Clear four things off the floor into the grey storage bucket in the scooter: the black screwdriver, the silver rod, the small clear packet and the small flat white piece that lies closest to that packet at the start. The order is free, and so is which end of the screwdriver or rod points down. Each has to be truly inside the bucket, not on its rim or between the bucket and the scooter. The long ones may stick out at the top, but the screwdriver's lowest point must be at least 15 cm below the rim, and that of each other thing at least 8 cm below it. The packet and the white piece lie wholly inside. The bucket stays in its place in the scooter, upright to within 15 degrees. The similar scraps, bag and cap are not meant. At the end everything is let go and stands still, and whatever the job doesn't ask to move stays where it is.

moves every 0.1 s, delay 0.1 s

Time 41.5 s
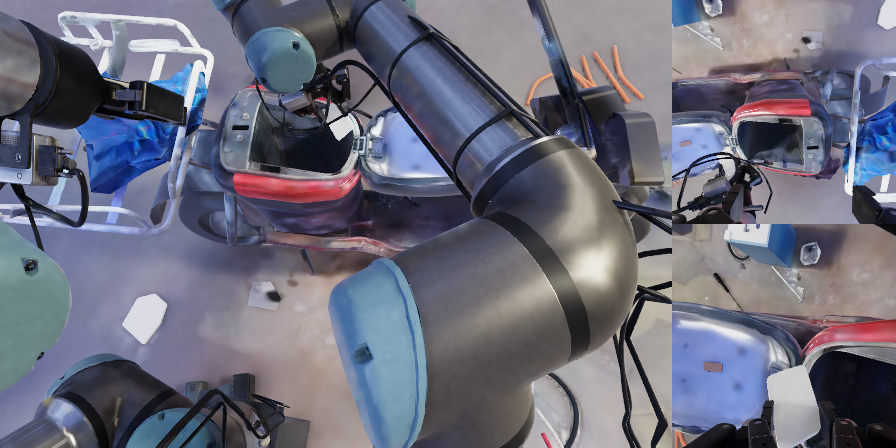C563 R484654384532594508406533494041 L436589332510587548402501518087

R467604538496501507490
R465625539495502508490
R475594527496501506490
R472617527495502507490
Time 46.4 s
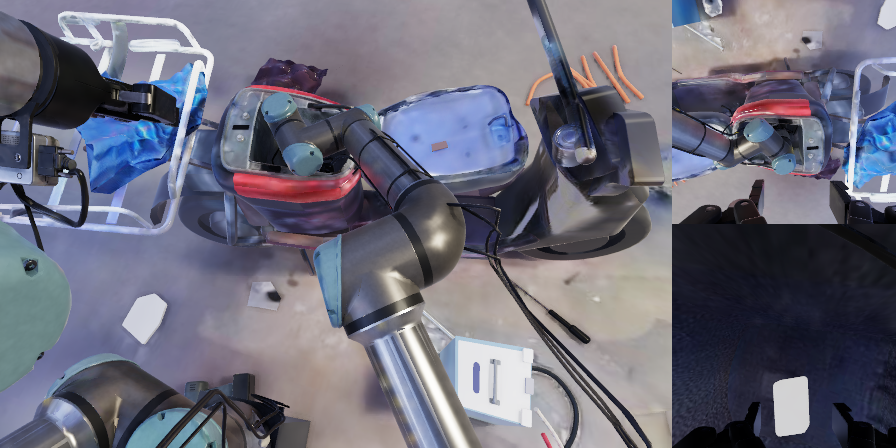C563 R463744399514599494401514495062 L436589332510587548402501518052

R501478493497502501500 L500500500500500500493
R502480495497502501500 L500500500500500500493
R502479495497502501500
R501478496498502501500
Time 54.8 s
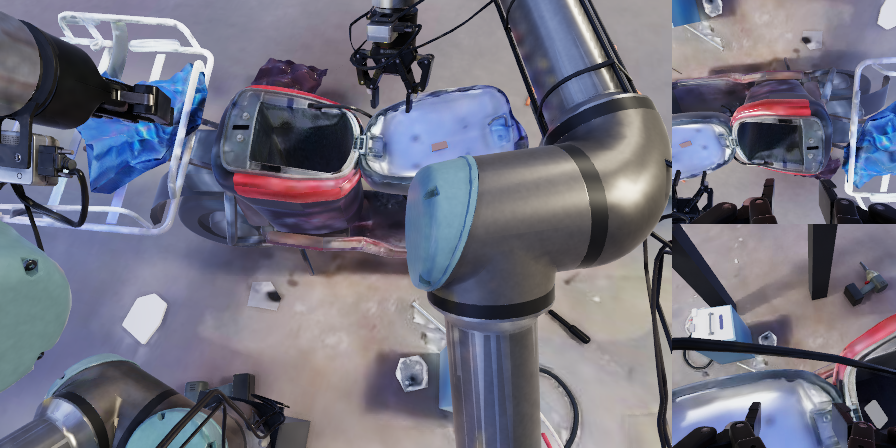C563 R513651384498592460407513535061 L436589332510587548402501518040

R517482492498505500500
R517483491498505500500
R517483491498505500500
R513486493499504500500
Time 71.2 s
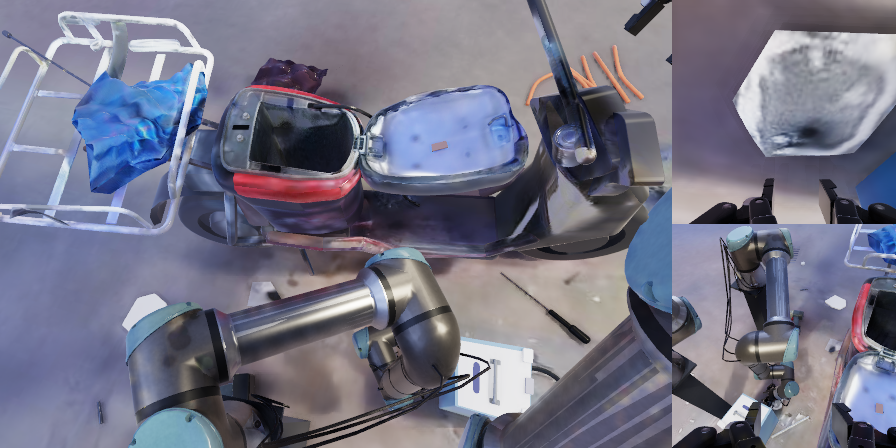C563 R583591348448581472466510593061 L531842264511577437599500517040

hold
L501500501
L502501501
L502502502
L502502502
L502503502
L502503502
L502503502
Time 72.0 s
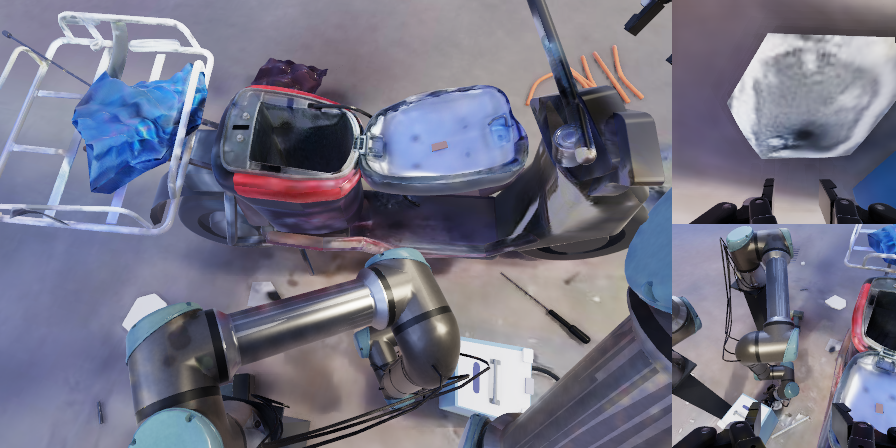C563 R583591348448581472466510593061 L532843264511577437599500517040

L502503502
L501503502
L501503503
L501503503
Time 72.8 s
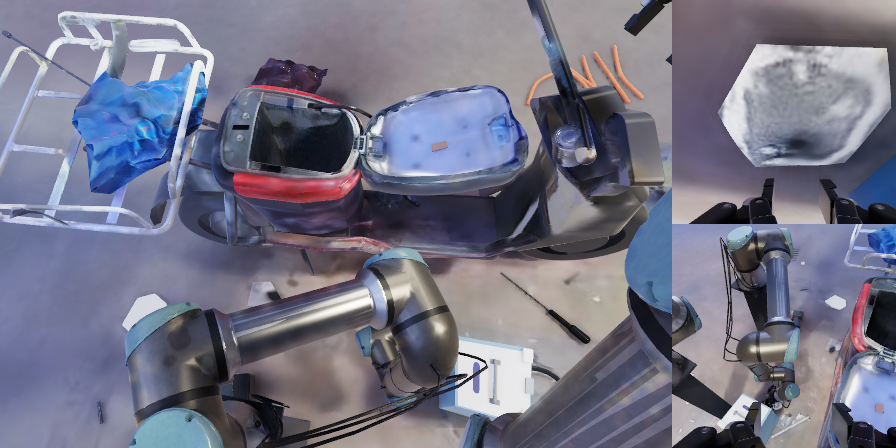C563 R583591348448581472466510593061 L533844265511577437599500517040

L501502502
L500503501
L500503501
L499503501
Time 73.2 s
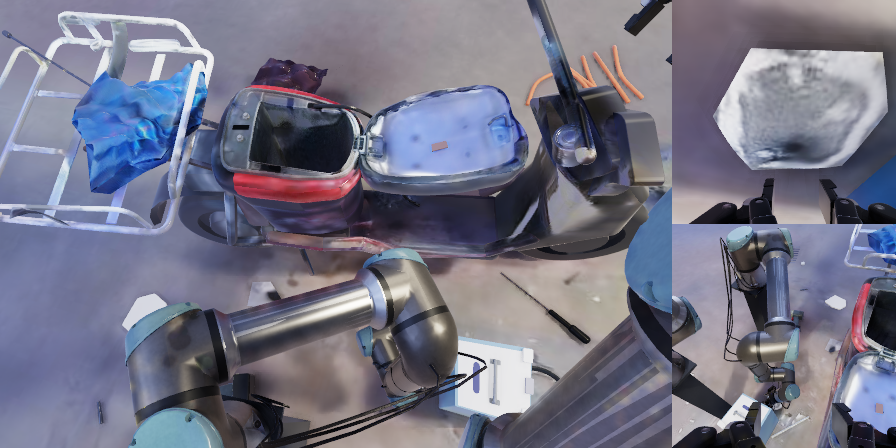C563 R583591348448581472466510593061 L534845266511577437599500517040

L499503501
L499503500
L499503500
L499503500
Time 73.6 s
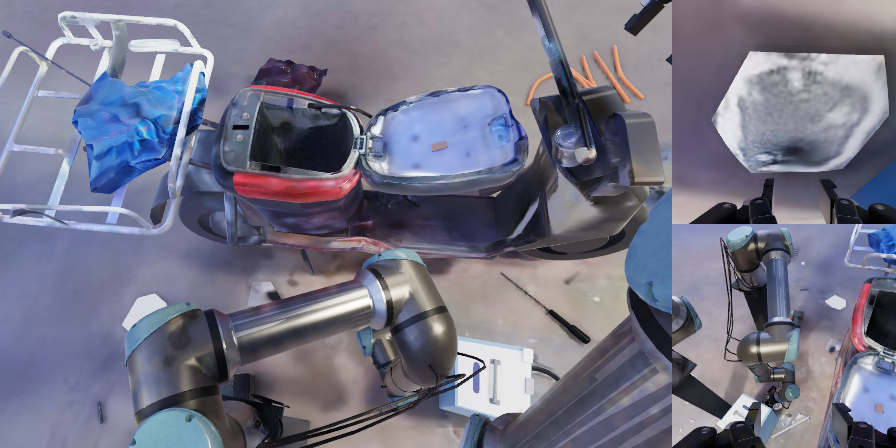C563 R583591348448581472466510593061 L534845266511577437599500517040

L499503500
L499502500
L499502500
L499502500
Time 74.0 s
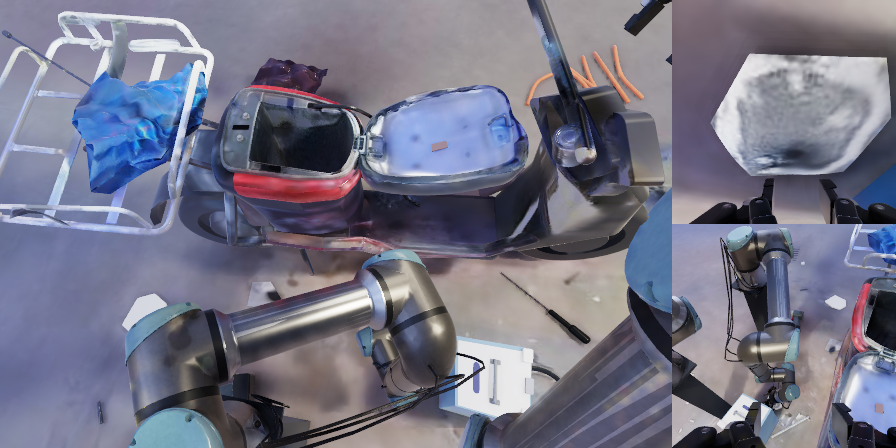C563 R583591348448581472466510593061 L534846266511577437599500517040

L499502500
L499502500
L500502500
L500502500
hold
L500502500
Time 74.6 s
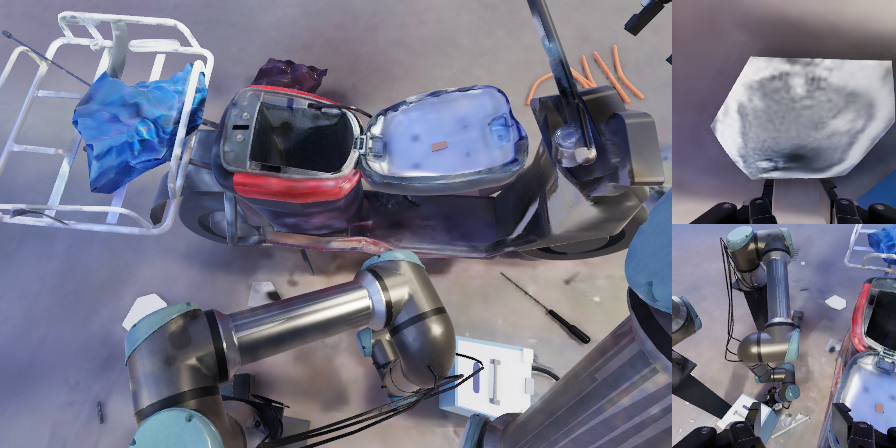C563 R583591348448581472466510593061 L534847266511577437599500517040

hold
L500502500
hold
L500500500
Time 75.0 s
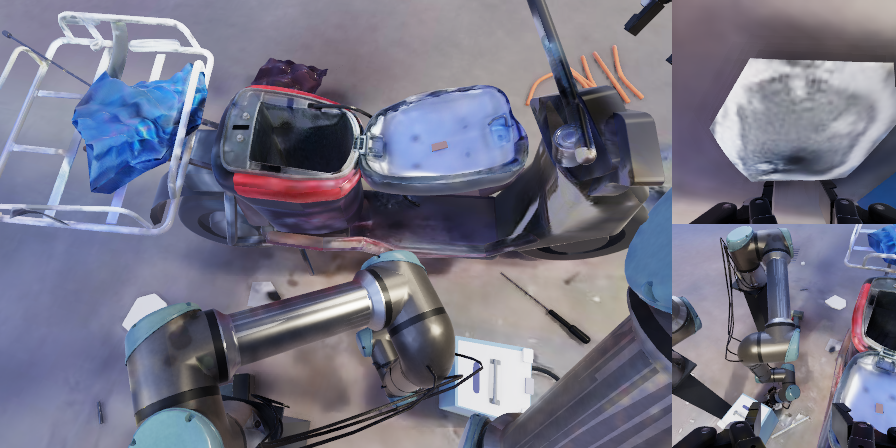C563 R583591348448581472466510593061 L533847266511577437598500517040

hold
L500499500
L499498500
L499497501
L499496501
L500496501
L501496501
L502497501
L502498501
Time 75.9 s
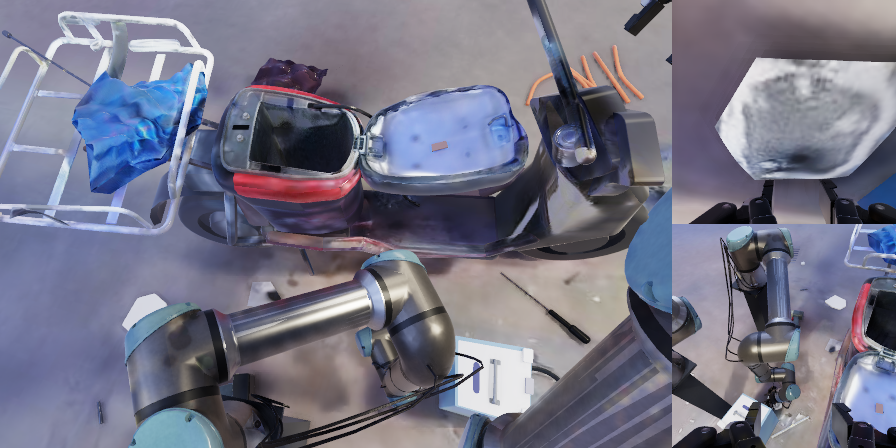C563 R583591348448581472466510593061 L533847266511577437598500517040

L502498501
hold
hold
hold
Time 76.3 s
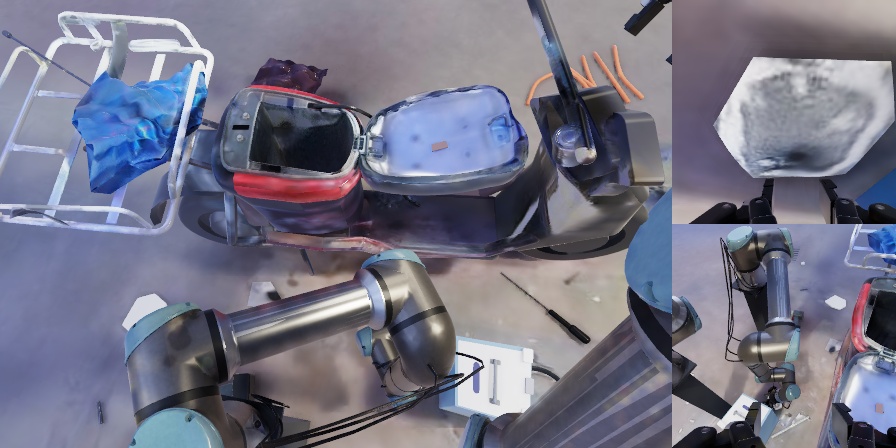C563 R583591348448581472466510593061 L533846266511577437598500517040

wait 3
L499502501
L499503503
L499504504
L499504503
L498503502
L498503501
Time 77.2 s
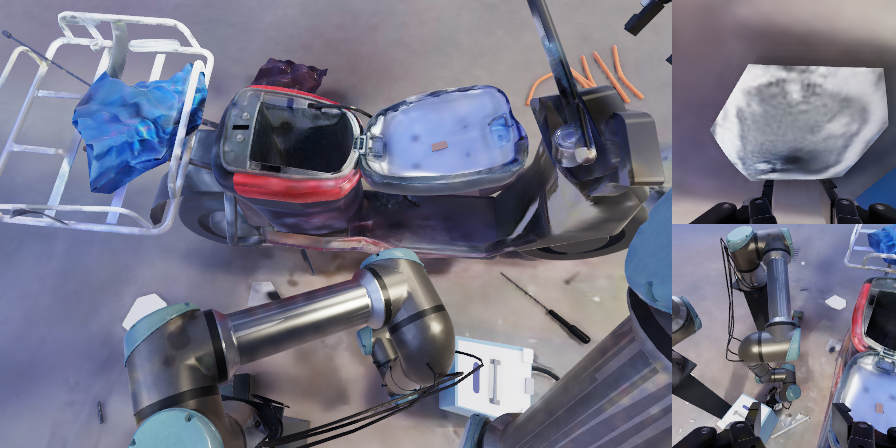C563 R583591348448581472466510593061 L534846267511577437598500517040

L498502500
L498502500
L499501499
hold
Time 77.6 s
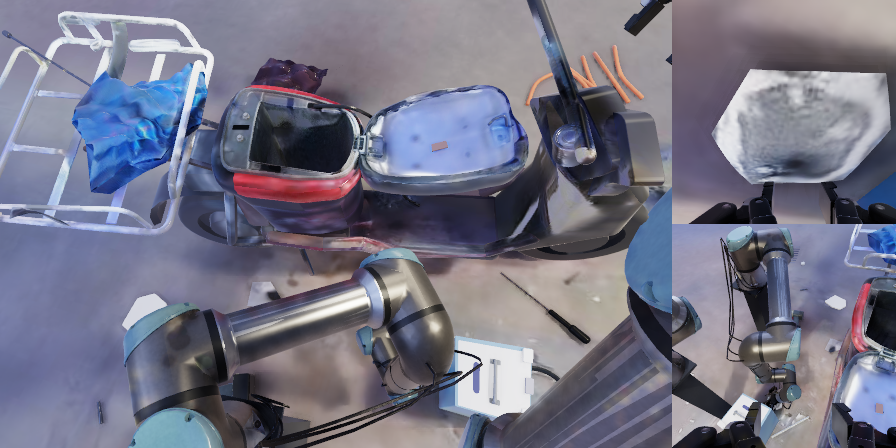C563 R583591348448581472466510593061 L533847267511577437598500517040

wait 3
L501499503502498501500
L502500506504496501500
L503500512507492502500
L504500517510488502500
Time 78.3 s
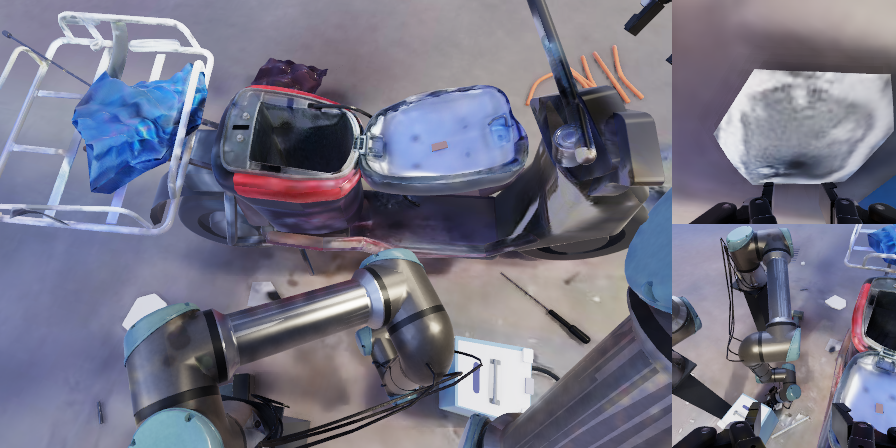C563 R583591348448581472466510593061 L533847267512577438598500519040

L504500522512485503500
L504500525514483503500
L503500523512485503500
L502500524513484504500
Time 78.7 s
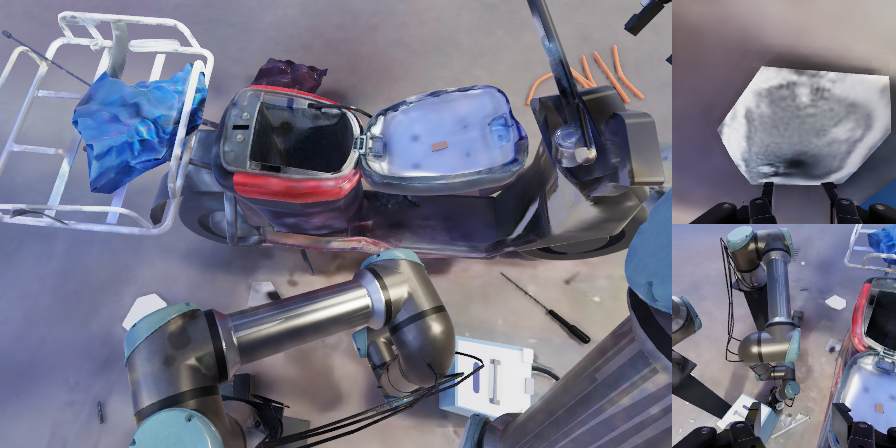C563 R583591348448581472466510593061 L534847272516583446596501529040

L502500525513484504500
L501500523512485504500
L500500500500500500500
hold
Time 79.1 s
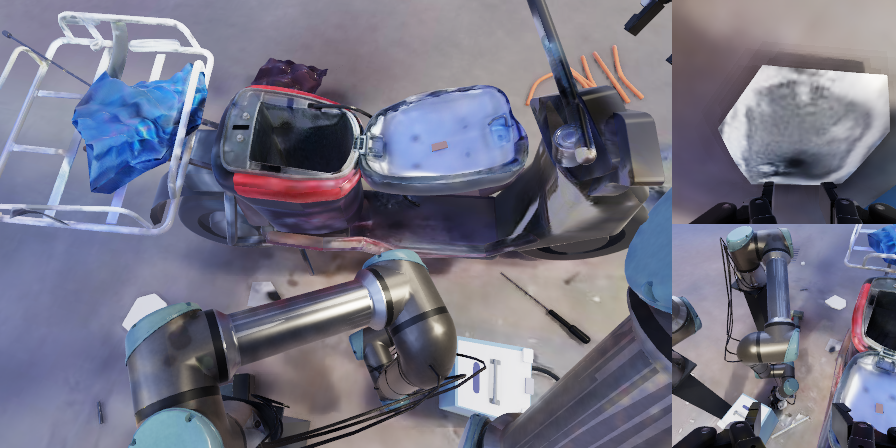C563 R583591348448581472466510593061 L534847275518587454592501538040

L500499496498503499500
L500498496498503499500
L499498493
L499498494
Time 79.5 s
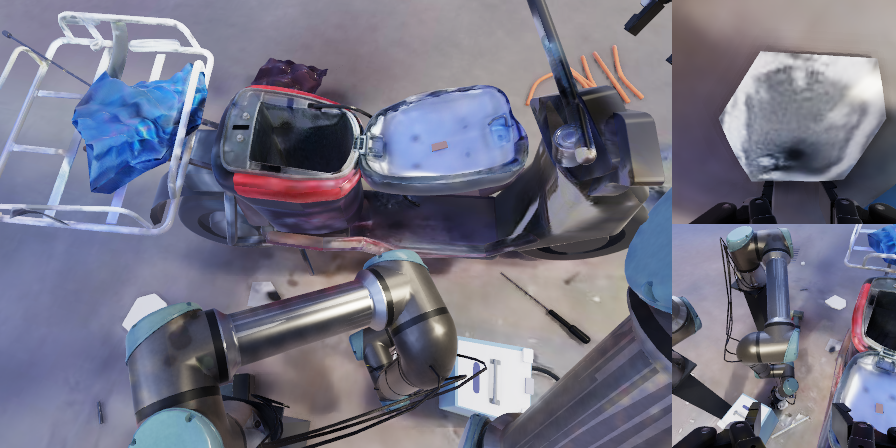C563 R583591348448581472466510593061 L534847275518587453593501537040

L499499495
L500499496
L500499498
hold
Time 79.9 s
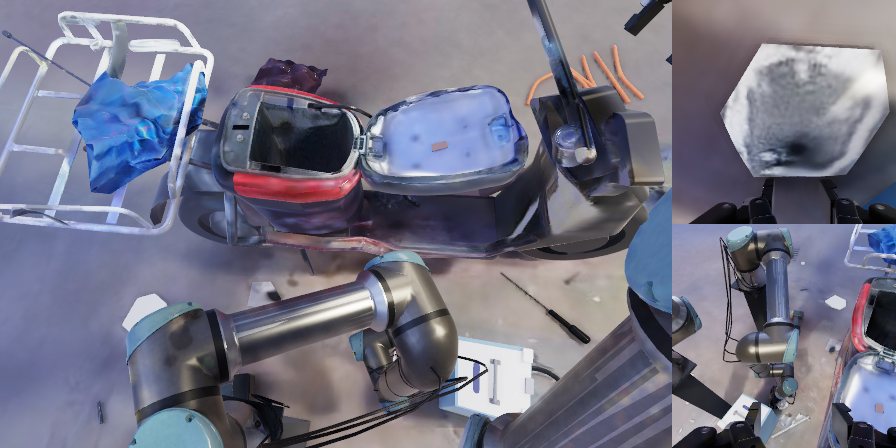C563 R583591348448581472466510593061 L534847274518586453593501537040

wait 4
L501500504500497500500
L501499507501495500500
L500499513502492500500
L498500519503489501500
L497501518503490501500
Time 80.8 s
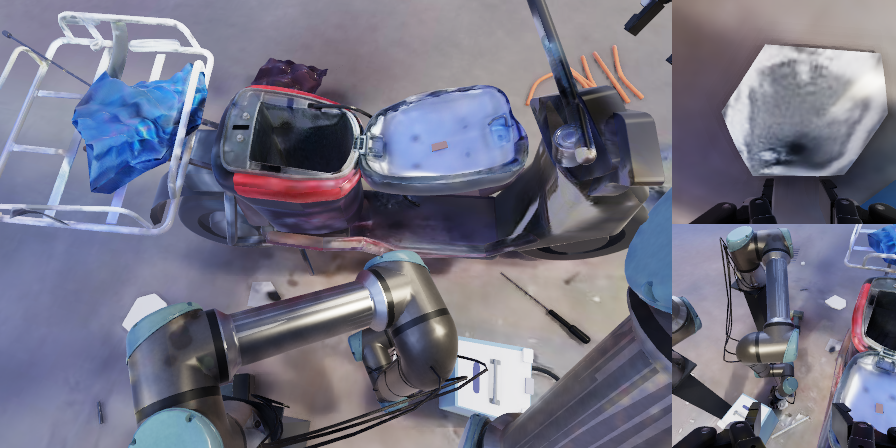C563 R583591348448581472466510593061 L534846275520587454592500540040

L494501519503493502500
L492501520503495502500
L490501521504497502500
L491500521504499502500
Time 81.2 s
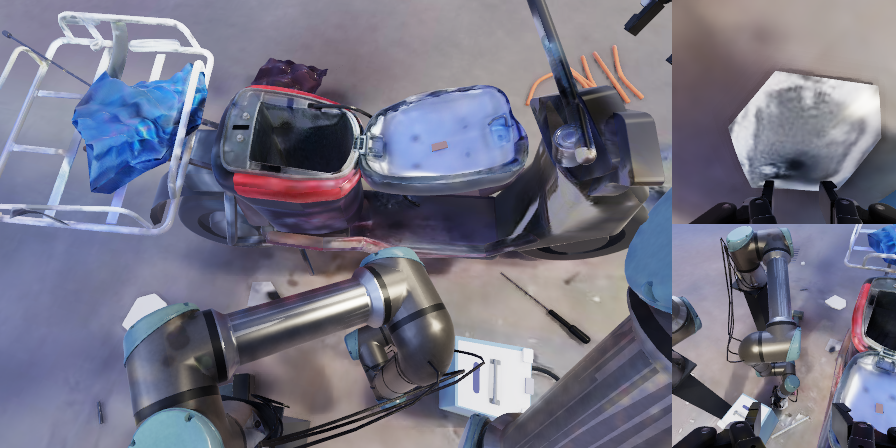C563 R583591348448581472466510593061 L532847279521588458589500546040

L490500521504503502500
L488500520504506502500
L486500521504509501500
L489500517503509501500
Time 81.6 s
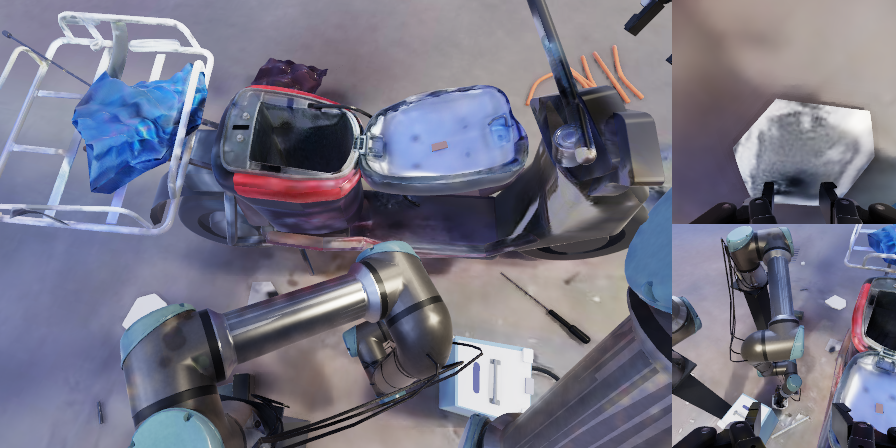C563 R583591348448581472466510593061 L530847284519590460589501545040

L488500517503511501500
L488500517503512501500
L486501519504514501500
L489500515503511501500
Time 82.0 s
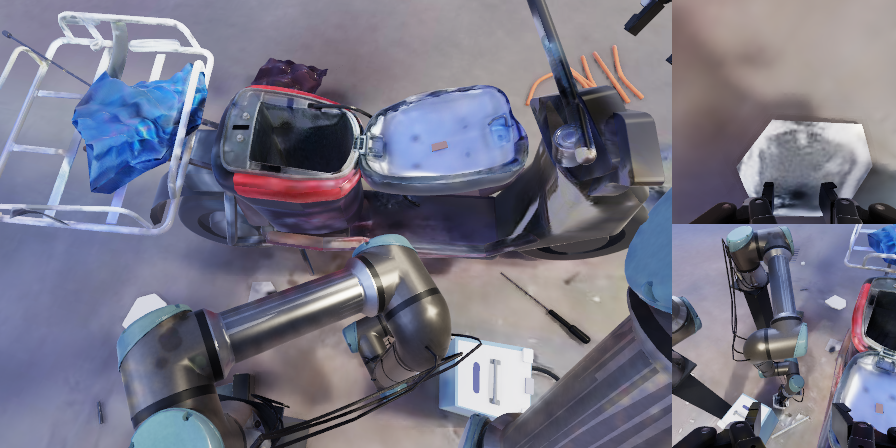C563 R583591348448581472466510593061 L527847287515591461593500537040

L489500517503512501500
L489500518503513501500
L488500520504514501500
L490500517503512501500
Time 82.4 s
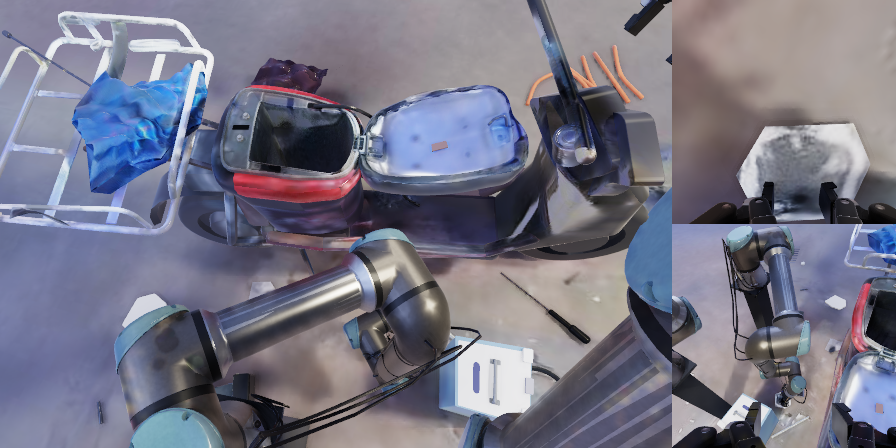C563 R583591348448581472466510593061 L524847291510592462596500527040

L491500518503513500500
L491500518503513500500
L491500520504514500500
L493500518503512500500
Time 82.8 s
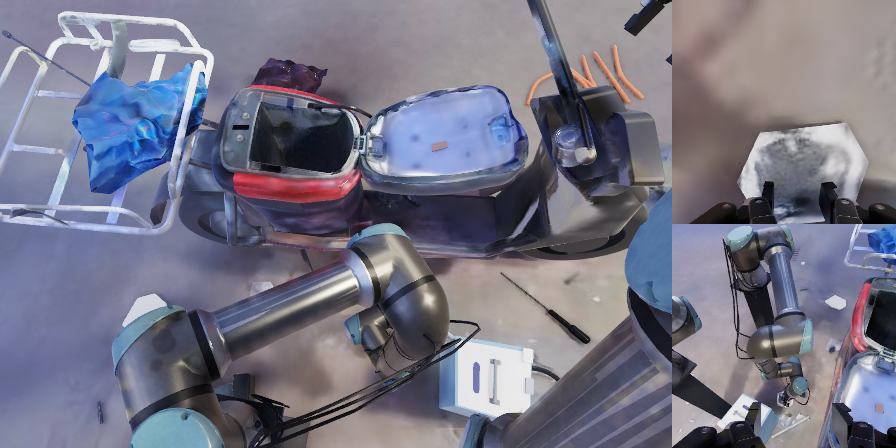C563 R583591348448581472466510593061 L521847295506593463599500516040

L494500518503511500500
L494500517503511500500
L495500517503511500500
L495500517503510500500
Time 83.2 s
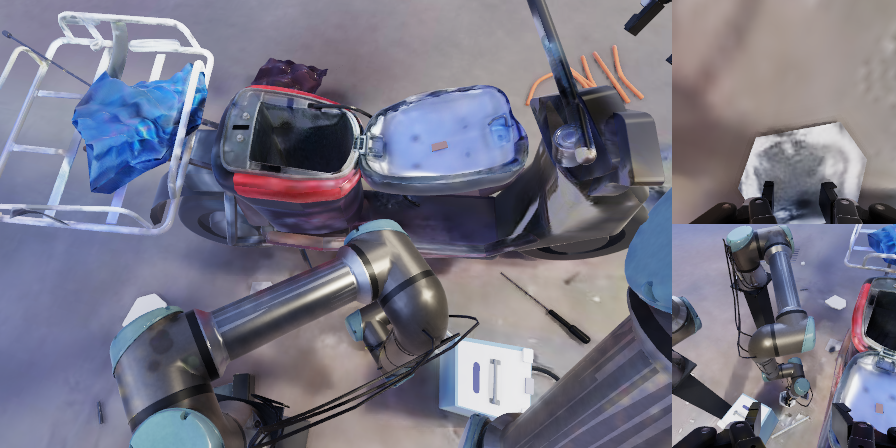C563 R583591348448581472466510593061 L519847299502594465600500506040

L496500516503510500500
L496500515503509500500
L497500514503508500500
L498500513502507500500
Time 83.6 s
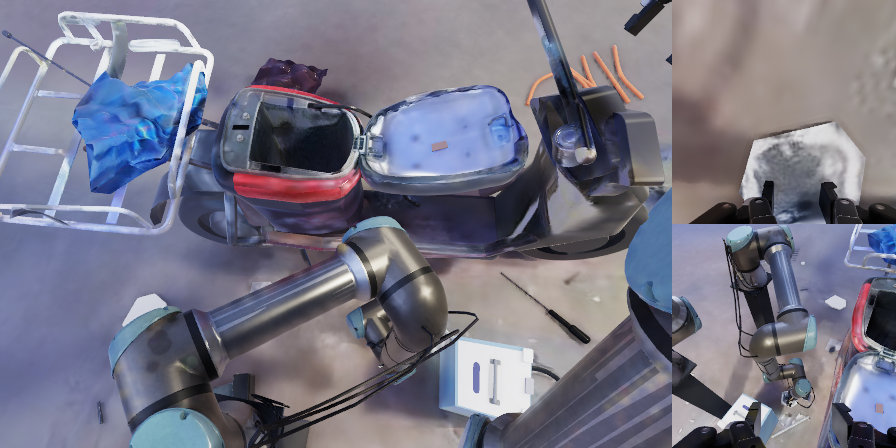C563 R583591348448581472466510593061 L518847302499594467600500498040

L498500512502507500500
L499500511502506500500
L499500510502505500500
L499500509501504500500
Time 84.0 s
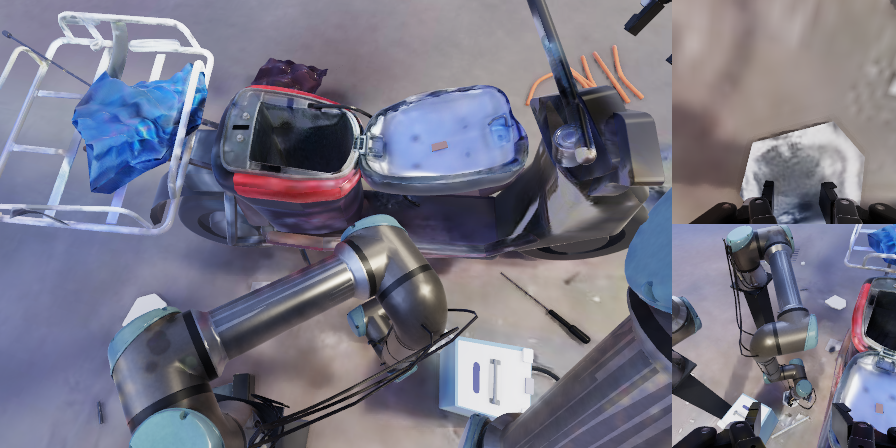C563 R583591348448581472466510593061 L517847304497595469600500492040

L499500508501504500500
L499500508501504500500
L500500507501504500500
L500500507501503500500
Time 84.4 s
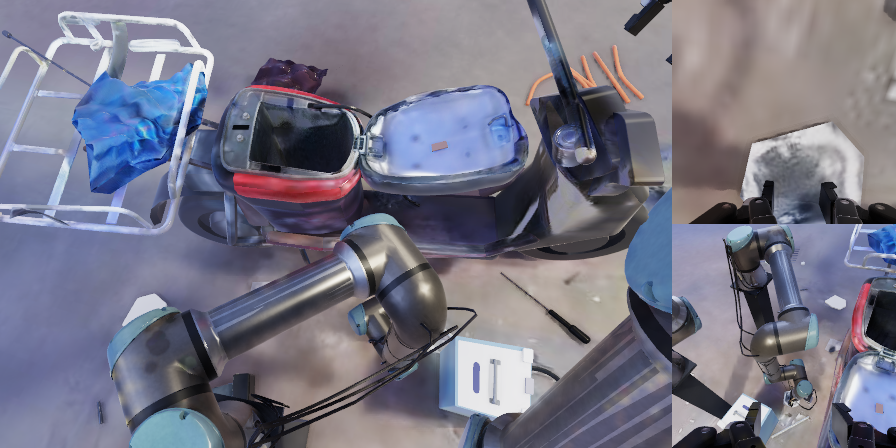C563 R583591348448581472466510593061 L517847306496595469599500489040

L500500505
L501500504
L500495501
L500491499
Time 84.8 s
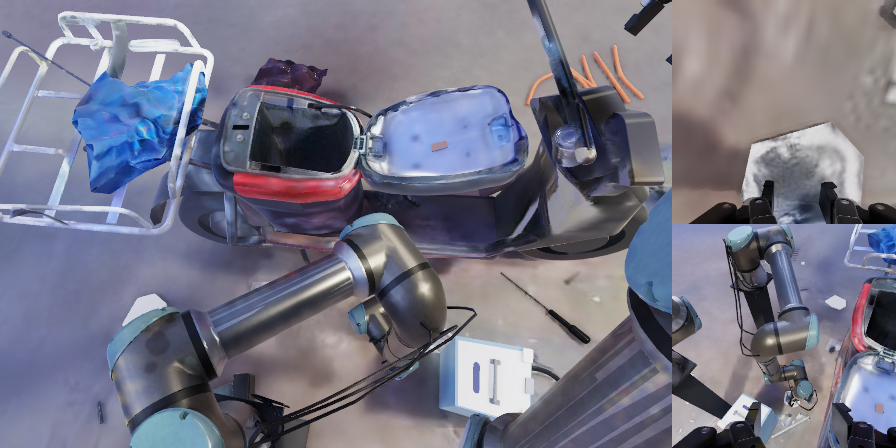C563 R583591348448581472466510593061 L516847307496595470599500487040

L500491499
L500493498
L501496499
L501498499
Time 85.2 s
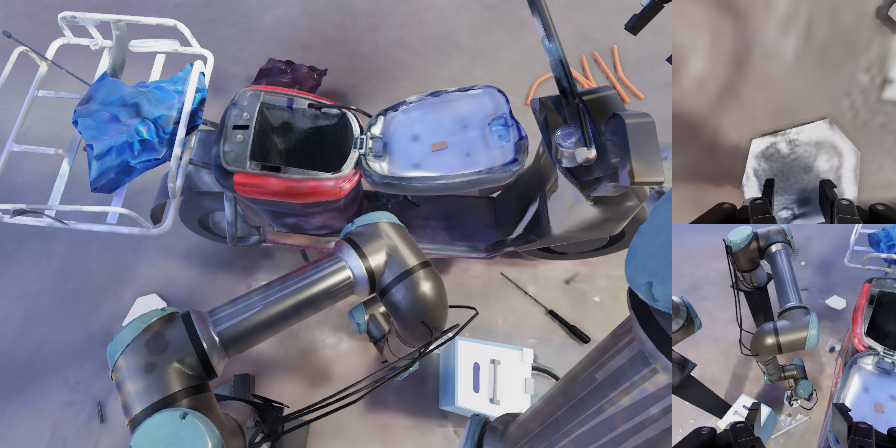C563 R583591348448581472466510593061 L516846306496595470599500487040

hold
hold
hold
L502502495503497500540
L503506491506494500540
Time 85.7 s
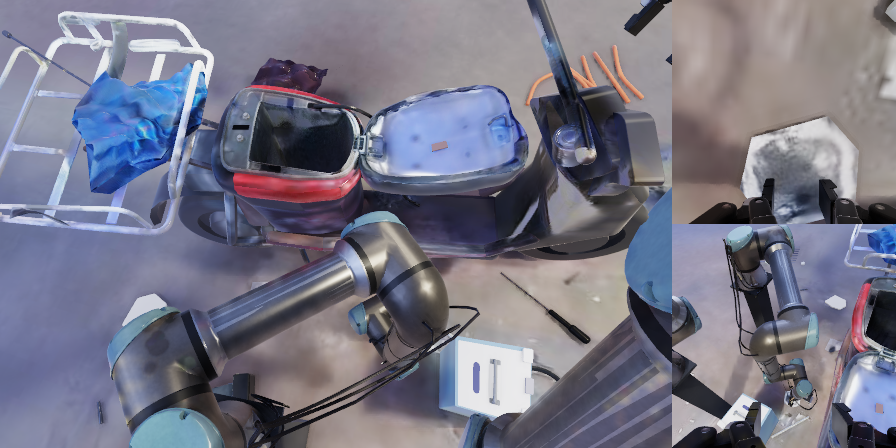C563 R583591348448581472466510593061 L516845306496595470599500487040

L502506490506494500540
L501507486507492500540
L501506484508491500532
L501504486507492500517
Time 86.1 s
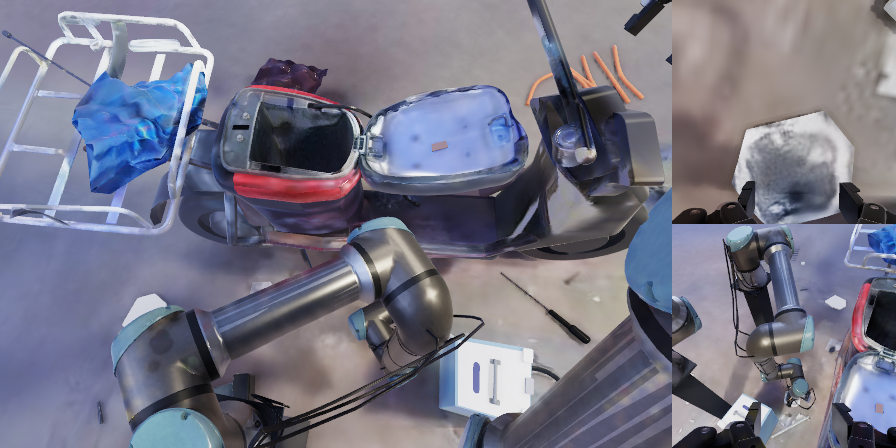C563 R583591348448581472466510593061 L518846304497597475600501492075

L501503486508492500507
L501502486508492500507
L500502486507492500500
L500502486507492500500
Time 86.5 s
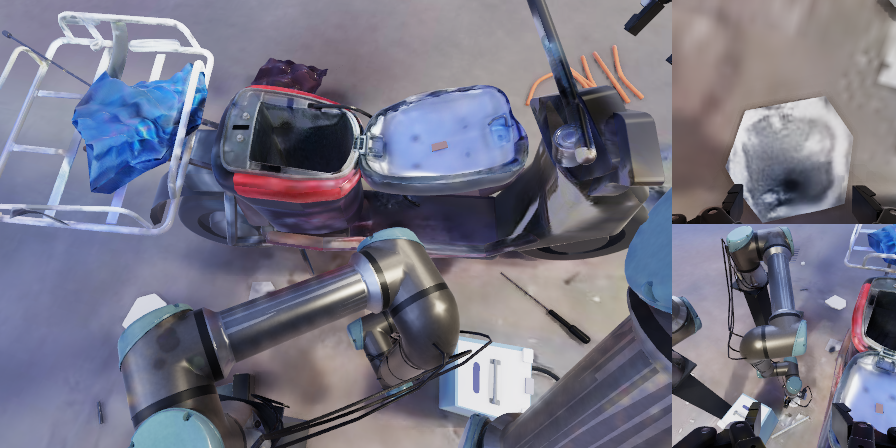C563 R583591348448581472466510593061 L519847301499598481600501499087

L500502487507492500500
L500502487506492500500
L500502489506493500500
L500502489505494500500
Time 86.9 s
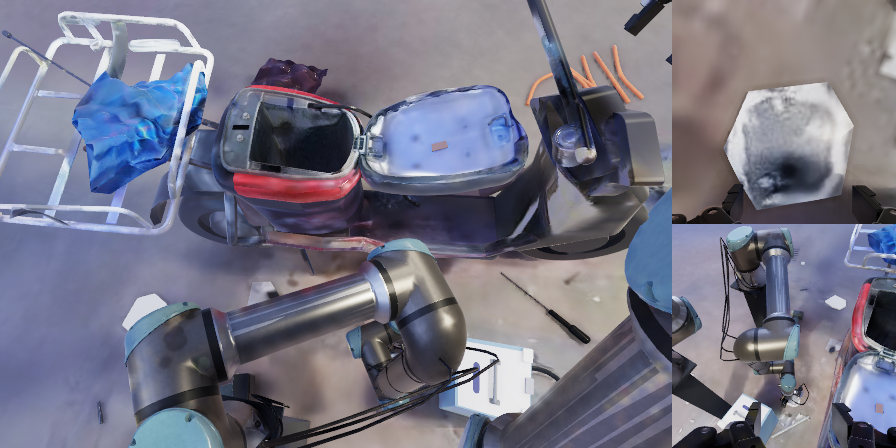C563 R583591348448581472466510593061 L520847298500599487600501505087

L500502490505494500500
L499502491505495501500
L499502492504495501500
L499502493504496501500
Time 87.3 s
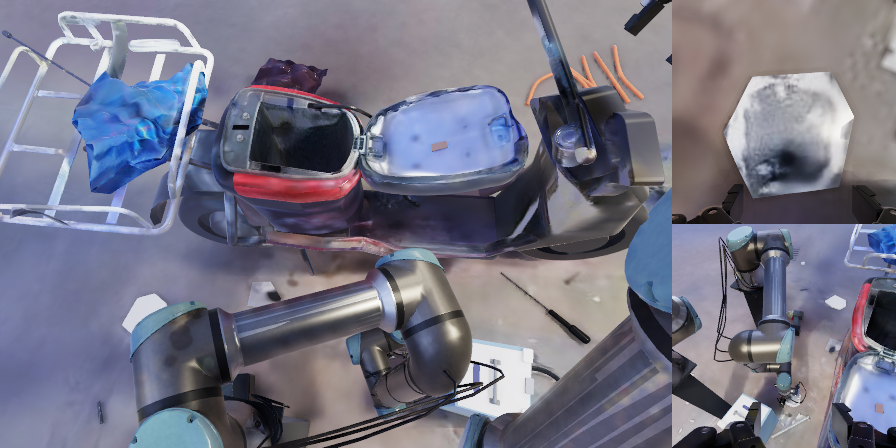C563 R583591348448581472466510593061 L520847296500600491599500510087

L499502493503496500500
L498502494503497500500
L498502495503497500500
L498502495502498500500
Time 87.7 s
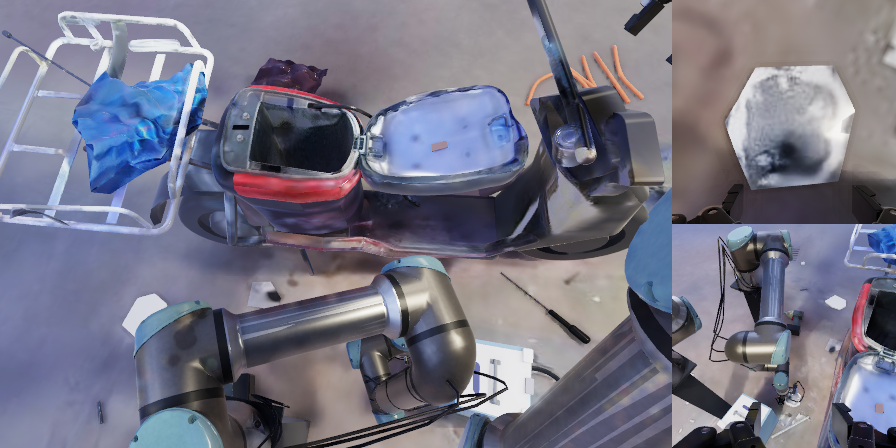C563 R583591348448581472466510593061 L521847294501600494599500514087

L498502496502498501500
L498502496502498501500
L498503496502498501500
L498503496502498500500
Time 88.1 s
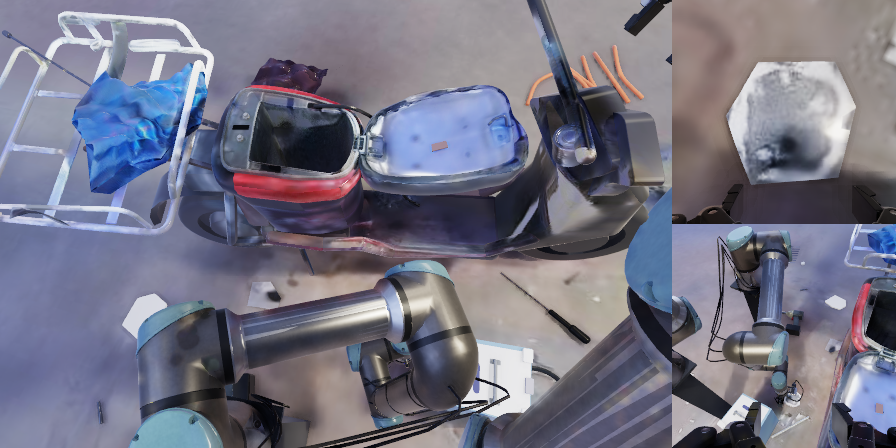C563 R583591348448581472466510593061 L521847293500600496599500515087

L498503496502497500500
L498503496502497500500
L498502496502497500500
L498502496502498500500
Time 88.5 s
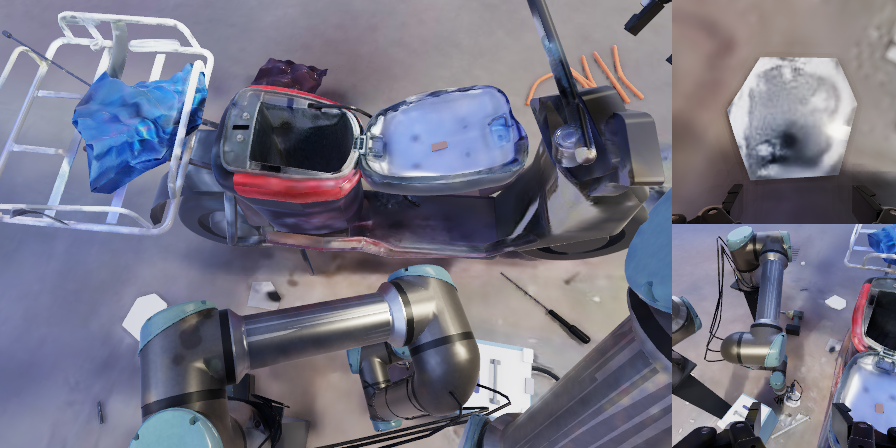C563 R583591348448581472466510593061 L521847292501600498598500518087

L498502496502498501500
L498502496
L498502497
L498502498
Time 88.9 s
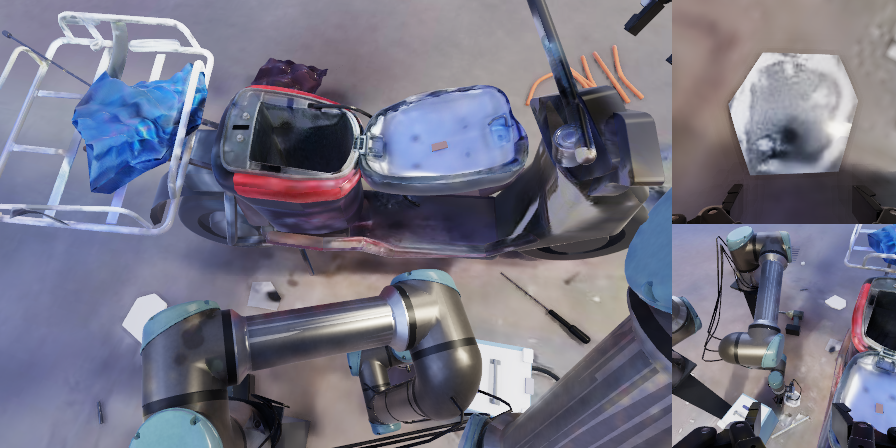C563 R583591348448581472466510593061 L522848291501600500598499519087

L497502499
L497502499
L497502499
L498502500
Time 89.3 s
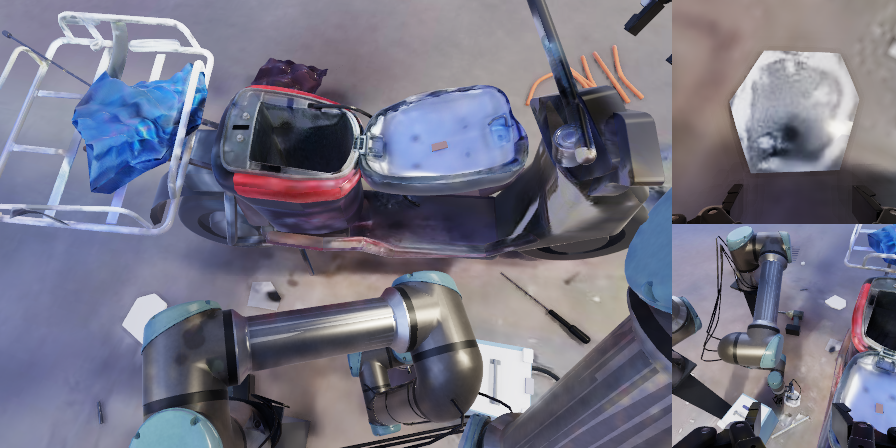C563 R583591348448581472466510593061 L521848291500600500598500520087

hold
hold
hold
hold
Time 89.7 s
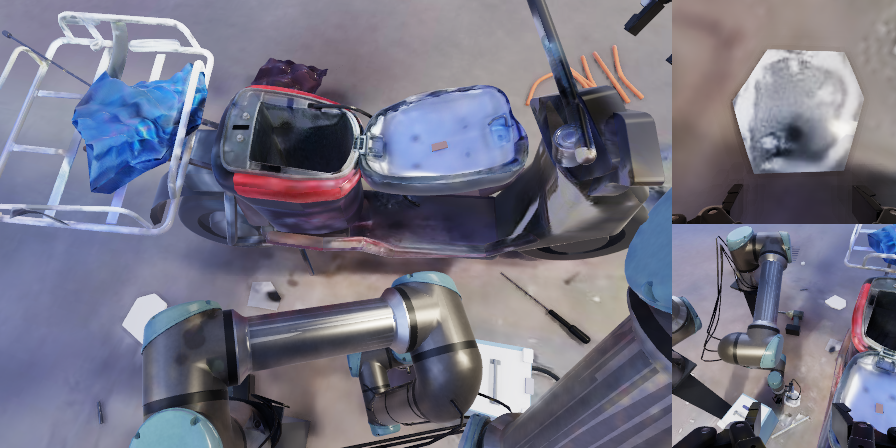C563 R583591348448581472466510593061 L521848291500600500598500520087

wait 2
L501501500
L501502500500499499500
L501503500
L500504500
L501504500
L501504500500498500500
L501504500
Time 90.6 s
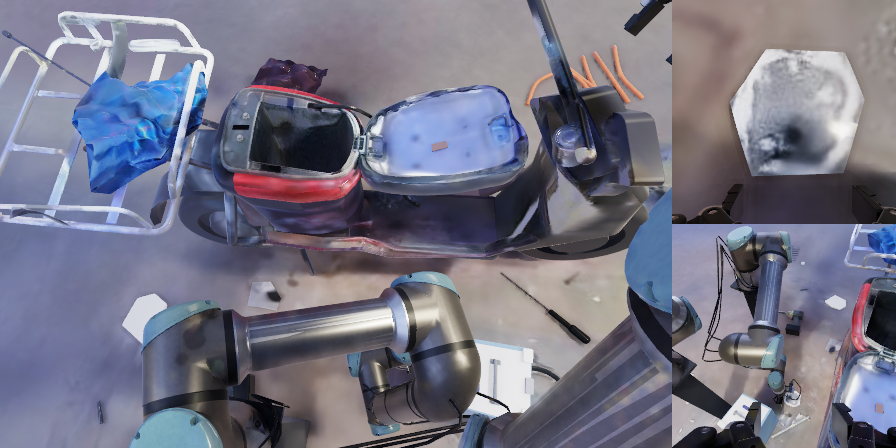C563 R583591348448581472466510593061 L521849291500600500598500520087

L501504500
L500503500
L500503500
L500502500
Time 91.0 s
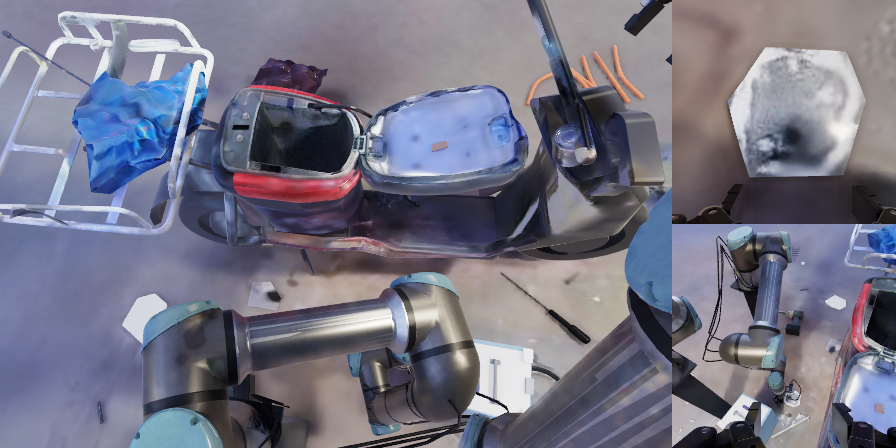C563 R583591348448581472466510593061 L521850291500600500598500521087

L500502500
L500502500
L499502500
L499502500
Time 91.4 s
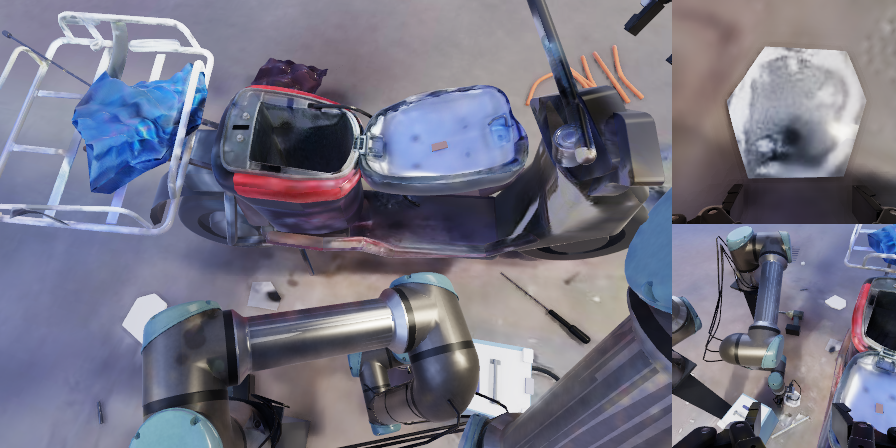C563 R583591348448581472466510593061 L521851291500600500598500521087

L499502500
hold
L500502499
hold
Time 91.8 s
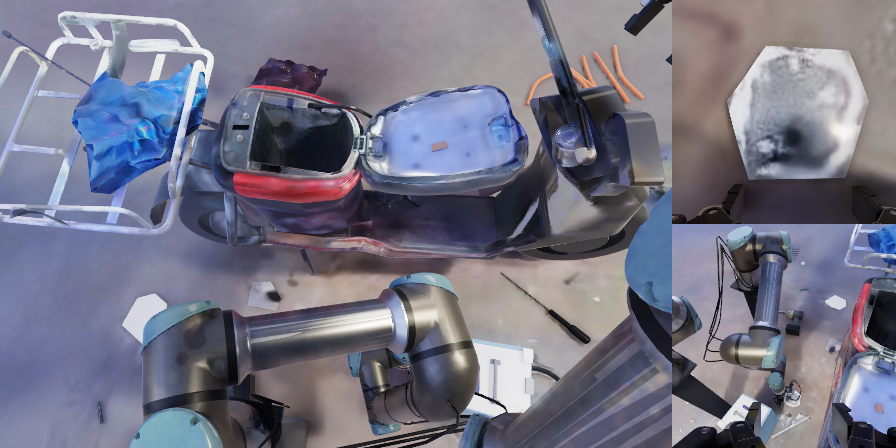C563 R583591348448581472466510593061 L521851291500600500598500522088

hold
L500501500
L500501500
L500500500
hold
L500499500
L500498500
L500497500
L500496500
L500495500
L501495500
L502496500
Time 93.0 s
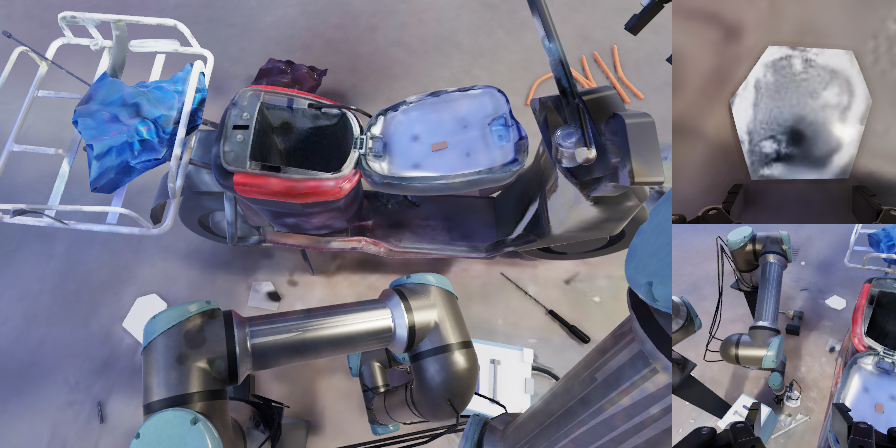C563 R583591348448581472466510593061 L521851291500600500598500522087

L502497500
L502498500
L501499508
L498501523
L496502530
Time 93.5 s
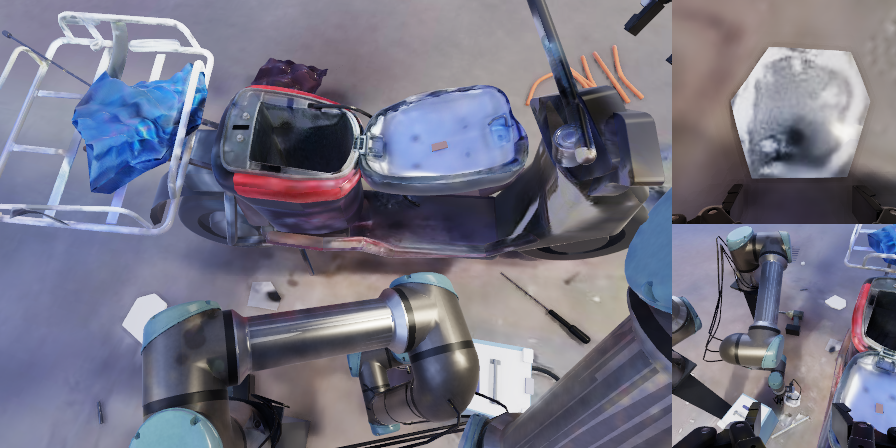C563 R583591348448581472466510593061 L521850292500600500598500522087

L496502527
L497502520
L498501512
L499501506
